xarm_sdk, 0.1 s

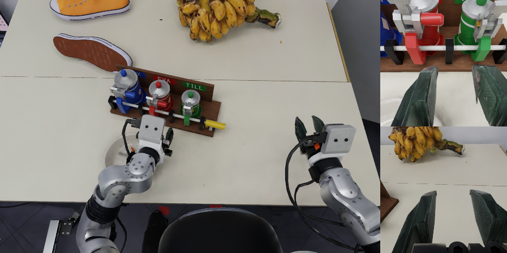R 298 -251 170, 98 4 -21, 3 -100 -4, 35. L 327 87 98, 82 -26 -51, -30 -95 0, 33. Camera 79 30 678, 39 -2 -92, -5 -100 0
right.set_servo_cartesian([298.4, -251.0, 169.6, -168.3, -77.9, -9.6])
right.set_gripper_position(367)
left.set_servo_cartesian([327.1, 86.7, 97.9, 179.8, -59.4, -17.2])
left.set_gripper_position(347)

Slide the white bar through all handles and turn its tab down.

right.set_servo_cartesian([292.3, -259.8, 172.0, -177.4, -79.5, -2.2])
right.set_gripper_position(370)
left.set_servo_cartesian([327.1, 86.8, 97.9, 179.7, -59.4, -17.1])
left.set_gripper_position(356)
